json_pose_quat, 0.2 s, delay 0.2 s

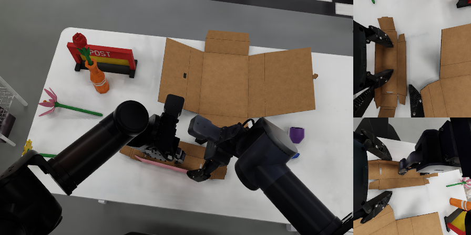R 375 8 10, -4 51 -86, 98 -14 -14, 99. L 372 98 10, 2 5 -100, -14 -99 -5, 77. Camera 141 28 926, 37 4 -93, 12 -99 0
{"right": {"position": [0.375, 0.008, 0.010], "rotation": [0.219, -0.740, -0.617, -0.153], "gripper": 0.099}, "left": {"position": [0.372, 0.098, 0.010], "rotation": [0.023, -0.997, 0.072, -0.008], "gripper": 0.077}}

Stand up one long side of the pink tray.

{"right": {"position": [0.362, 0.010, 0.010], "rotation": [0.238, -0.738, -0.616, -0.136]}, "left": {"position": [0.368, 0.101, 0.006], "rotation": [0.029, -0.997, 0.075, -0.004], "gripper": 0.076}}
